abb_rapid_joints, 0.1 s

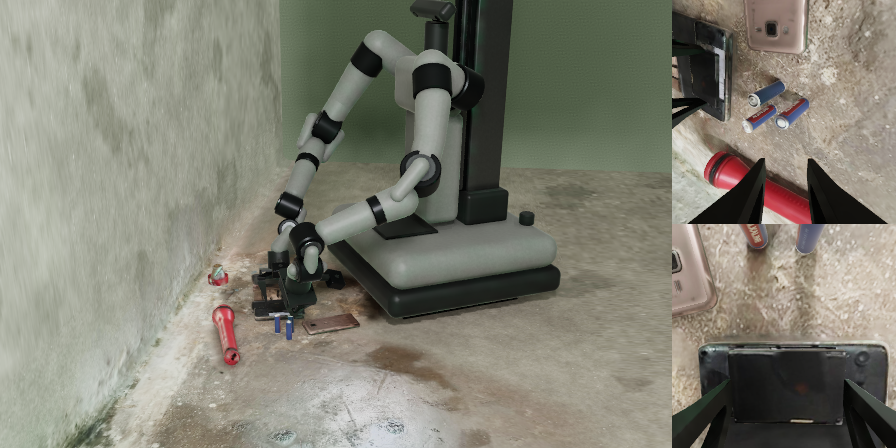R joints -32 12 -68 -66 9 36 -27, 414 33 35, 7 34 -94, 98 -21 0, 68. L joints -25 32 -28 -67 -117 -68 12, 428 201 103, 1 -50 -87, -1 87 -50, 26. Camera 839 1715 882, -30 -89 -34, -95 32 0
T_ROB_R: MoveAbsJ [-31.9,12.1,-68.5,-66.3,8.7,36.1,-27.0], vmax, fine, tool0;
T_ROB_R: g_MoveTo 67.8;
T_ROB_L: MoveAbsJ [-25.0,31.9,-27.7,-66.5,-117.1,-68.0,11.6], vmax, fine, tool0;
T_ROB_L: g_MoveTo 25.8;

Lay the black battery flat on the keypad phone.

T_ROB_R: MoveAbsJ [-31.0,11.4,-68.3,-64.8,7.9,35.3,-27.1], vmax, fine, tool0;
T_ROB_R: g_MoveTo 57.4;
T_ROB_L: MoveAbsJ [-25.0,31.9,-27.7,-66.5,-117.0,-67.9,11.6], vmax, fine, tool0;
T_ROB_L: g_MoveTo 26.7;
